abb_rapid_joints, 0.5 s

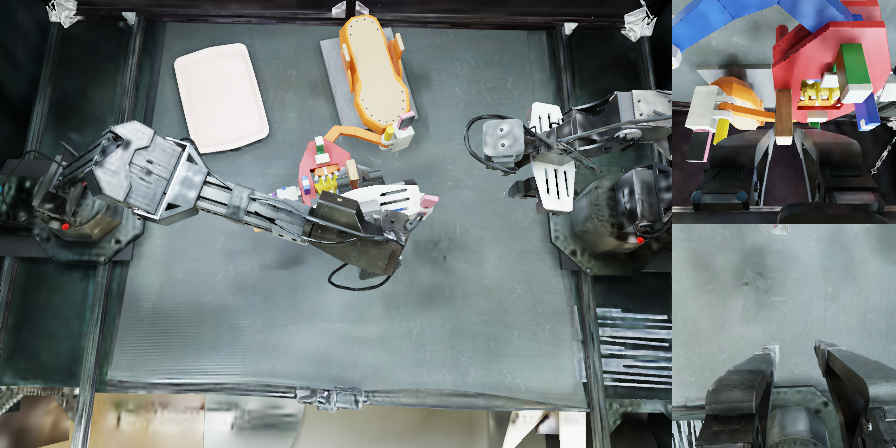R joints -1 -37 39 1 69 -1, 1 -237 199, 0 32 -95, 100 0 0, 27. L joints -15 38 -35 41 108 66, 22 -3 174, 70 19 -69, -25 97 1, 14. Camera -284 22 937, 28 0 -96, 2 -100 1
T_ROB_R: MoveAbsJ [-1.4,-37.3,38.5,0.7,69.0,-0.9], vmax, fine, tool0;
T_ROB_R: g_MoveTo 27.2;
T_ROB_L: MoveAbsJ [-14.9,37.7,-35.1,41.4,108.2,65.6], vmax, fine, tool0;
T_ROB_L: g_MoveTo 13.9;

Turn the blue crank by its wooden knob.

T_ROB_R: g_MoveTo 27.5;
T_ROB_L: MoveAbsJ [-14.2,27.7,-23.0,56.0,98.1,82.1], vmax, fine, tool0;
T_ROB_L: g_MoveTo 0.0;
